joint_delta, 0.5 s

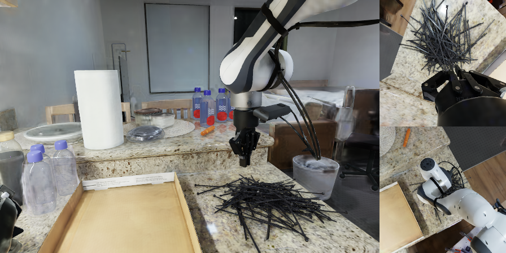R joints 0 1 -2 -133 -1 133 -18, 505 -21 122, -3 -1 -100, -31 95 0, 14. Camera 1 412 399, 87 -42 -25, -44 -90 -1

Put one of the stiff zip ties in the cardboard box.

R484519488472507561359499
